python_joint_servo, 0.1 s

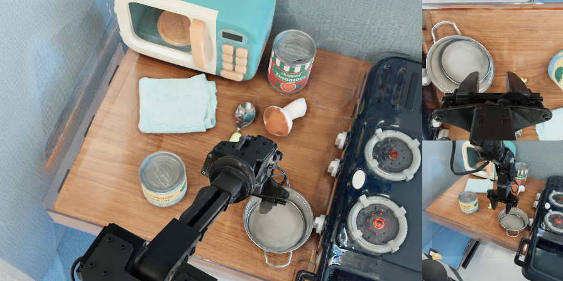R joints -7 8 30 1 50 -11, 284 -35 57, 2 0 -100, -5 100 0, 40. Camera -7 -92 853, 40 16 -90, 36 -93 0
arm.servo_j([-0.128, 0.147, 0.529, 0.021, 0.872, -0.200])
arm.gripper.move(0.040)

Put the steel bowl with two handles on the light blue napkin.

arm.servo_j([-0.131, 0.213, 0.540, 0.023, 0.831, -0.200])
arm.gripper.move(0.039)
